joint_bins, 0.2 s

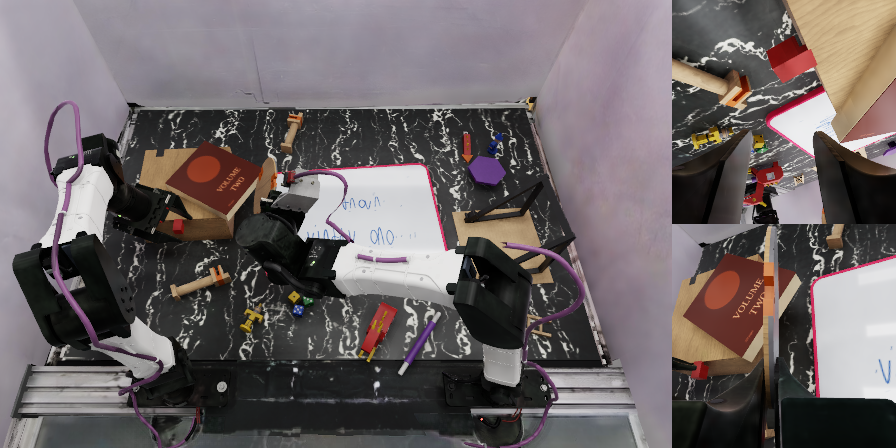R joints 71 108 81 2 56 48, 290 136 217, 95 20 -24, 8 -90 -42, 5. L joints 19 91 72 -64 15 -51, 293 328 134, 20 -22 -95, 90 -33 27, 48. Camera -168 12 930, 51 -1 -86, 0 -100 1

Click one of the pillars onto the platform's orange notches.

128 141 142 106 124 133 0 133 122 114 131 129 115 137
